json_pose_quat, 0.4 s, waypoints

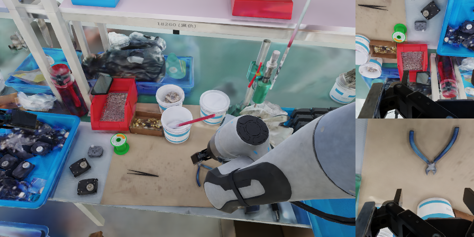R 454 -107 119, 35 15 -93, -41 91 -1, 88. L 347 361 411, 48 -2 -88, -1 100 -2, 88. Camera 53 -11 811, 63 2 -77, 3 -100 0
{"right": {"position": [0.454, -0.107, 0.119], "rotation": [0.188, -0.208, 0.959, 0.037], "gripper": 0.088}, "left": {"position": [0.347, 0.361, 0.411], "rotation": [0.249, -0.007, 0.968, -0.010], "gripper": 0.088}}

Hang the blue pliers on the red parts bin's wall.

{"right": {"position": [0.475, -0.086, 0.075], "rotation": [0.187, -0.219, 0.957, 0.041]}}
